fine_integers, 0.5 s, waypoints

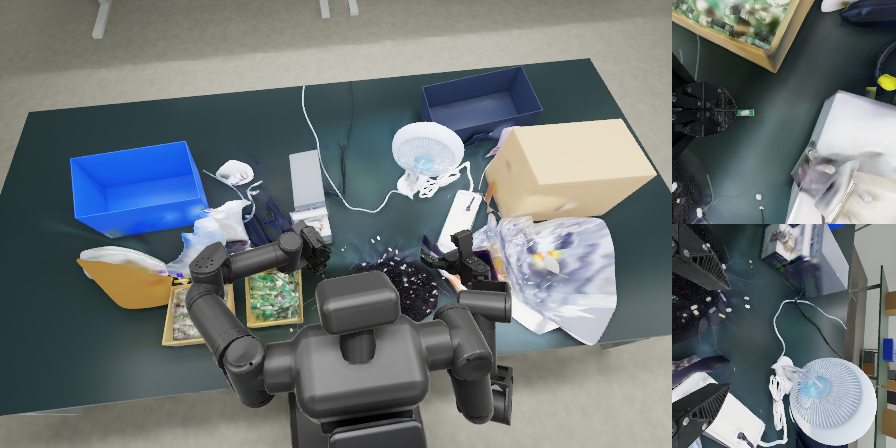R 369 -315 216, 77 25 -59, 30 -95 -2, 108. L 376 71 29, -7 -4 -100, 45 -89 1, 2. Camera -107 40 1351, 45 -3 -89, -11 -99 -2
36909,-31545,21600,-26428,-3942,-13398,10800,37585,7128,2878,30305,7200,-1243,175

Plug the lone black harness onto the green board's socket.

36909,-31545,21600,-26428,-3942,-13398,10800,37742,7246,2234,30320,7212,-1208,0
